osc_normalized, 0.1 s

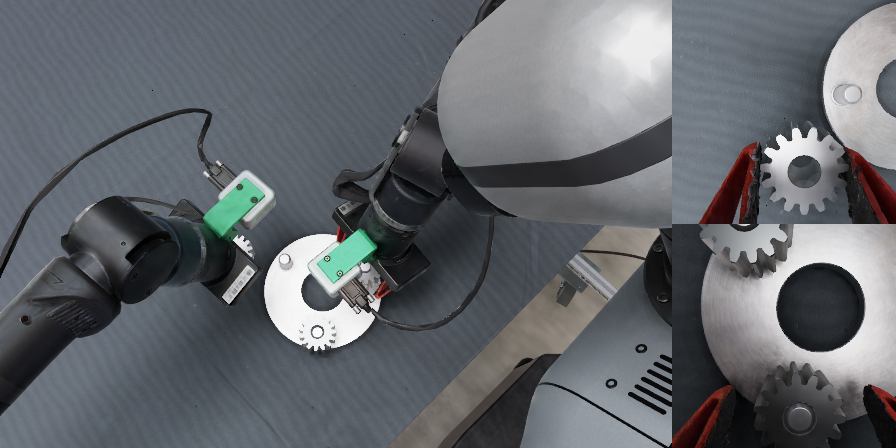R 242 30 34, 3 34 -94, 99 -10 0, 61. L 347 130 72, 2 -35 -94, -100 -6 1, 42. Camera 122 193 805, 22 -22 -95, -70 -71 0

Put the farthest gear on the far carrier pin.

[-0.008, -0.026, 0.025, 0.000, 0.000, 0.000, -0.37, -0.017, 0.001, 0.000, 0.000, 0.000, 0.000, 0.39]
